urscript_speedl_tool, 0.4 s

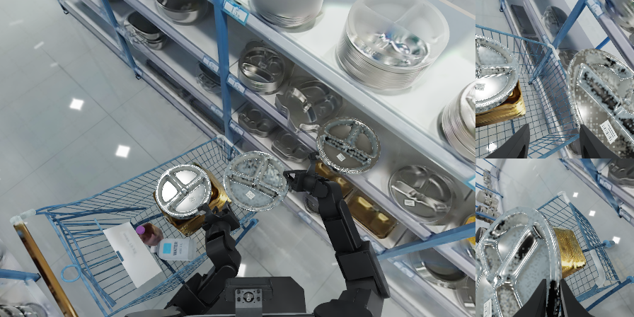R 170 1042 411, -65 53 54, 73 64 24, 12. L -56 1014 284, -1 52 85, 84 -45 28, 41. Camera 1067, 0 91 41, 100 0 0

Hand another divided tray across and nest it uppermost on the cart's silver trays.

speedl(in_tool([-0.024, 0.007, 0.022, 0.01, 0.00, 0.01]), a=5) # right
rq_move(255) # right
speedl(in_tool([0.000, 0.000, 0.000, 0.00, 0.00, 0.00]), a=5) # left
rq_move(149) # left
